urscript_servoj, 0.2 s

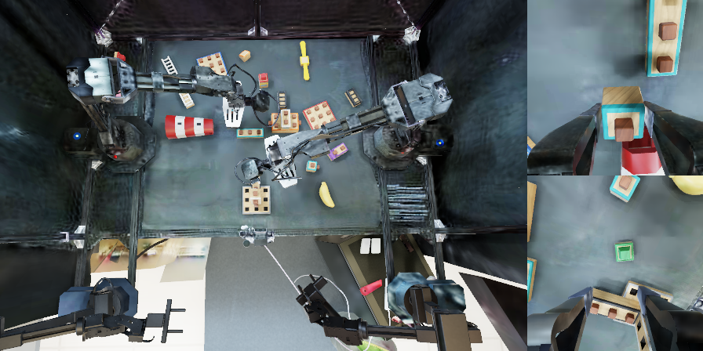R joints 15 14 1 0 74 -4, -116 -63 125, 0 1 -100, -94 -34 0, 47. L joints 12 15 13 0 63 12, 83 87 67, 1 1 -100, -100 2 -1, 31. Camera -310 -5 1035, 19 -1 -98, -1 -100 1
servoj([0.2671, 0.2382, 0.0093, -0.0013, 1.2927, -0.0642]) # right
rq_move(71) # right
servoj([0.2111, 0.2564, 0.2209, 0.0057, 1.0994, 0.2037]) # left
rq_move(135) # left

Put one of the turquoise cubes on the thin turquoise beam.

servoj([0.2653, 0.2535, 0.0098, -0.0068, 1.2945, -0.0632]) # right
rq_move(65) # right
servoj([0.1370, 0.2764, 0.1682, 0.0030, 1.1256, 0.1033]) # left
rq_move(179) # left
